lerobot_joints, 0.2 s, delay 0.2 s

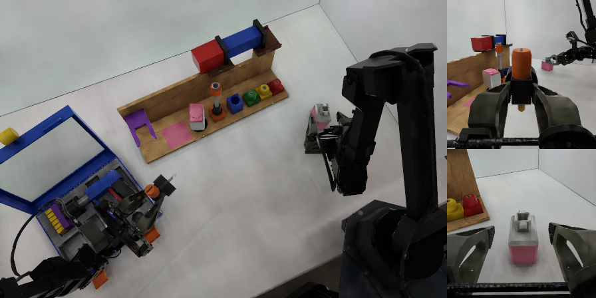R joints -7 47 66 21 -97 10, 321 -398 66, 85 -45 -28, -48 -88 -3, 68. L joints 0 41 42 73 -91 -8, 341 86 143, 29 -96 4, -96 -29 0, 26. Camera 153 15 763, 31 -17 -94, -51 -86 -1
{"right_j1.pos": -7.4, "right_j2.pos": 47.1, "right_j3.pos": 66.3, "right_j4.pos": 21.1, "right_j5.pos": -96.8, "right_j6.pos": 10.1, "right_grip.pos": 100, "left_j1.pos": -0.1, "left_j2.pos": 41.2, "left_j3.pos": 42.0, "left_j4.pos": 73.3, "left_j5.pos": -91.4, "left_j6.pos": -7.7, "left_grip.pos": 38}

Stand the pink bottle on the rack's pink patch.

{"right_j1.pos": -7.4, "right_j2.pos": 53.6, "right_j3.pos": 62.8, "right_j4.pos": 21.4, "right_j5.pos": -99.6, "right_j6.pos": 11.8, "right_grip.pos": 100, "left_j1.pos": -0.1, "left_j2.pos": 41.2, "left_j3.pos": 42.0, "left_j4.pos": 73.3, "left_j5.pos": -91.4, "left_j6.pos": -7.7, "left_grip.pos": 0}
